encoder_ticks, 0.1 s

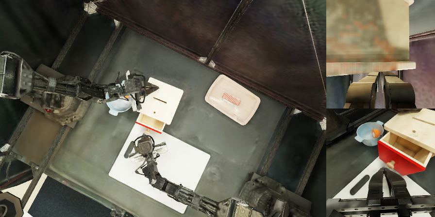R joints 12 34 4 -75 43 112, 17 96 54, 55 58 -60, 72 -70 -1, 0. L joints 25 -4 63 -21 -39 11, 211 137 122, 58 -72 -37, 78 63 -1, 0. Camera 76 38 982, 9 4 -100, 46 -89 0
2183,2436,2095,1195,2537,3321,0,2329,2006,2766,1810,1600,2171,0

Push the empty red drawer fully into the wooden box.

2148,2432,2113,1169,2512,3320,0,2328,2012,2777,1807,1606,2173,0
